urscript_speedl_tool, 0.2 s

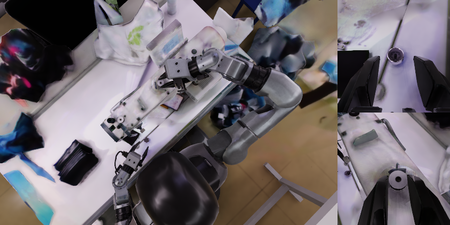R -19 525 132, -81 55 -20, -23 2 97, 19. L -114 751 -100, 44 51 74, 86 0 -52, 38. Camera 792, 0 100 7, 100 0 0

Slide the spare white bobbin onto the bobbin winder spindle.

speedl(in_tool([-0.009, -0.002, 0.008, 0.00, 0.00, 0.00]), a=5) # right
rq_move(216) # right
speedl(in_tool([0.000, 0.000, 0.000, 0.00, 0.00, 0.00]), a=5) # left
rq_move(134) # left
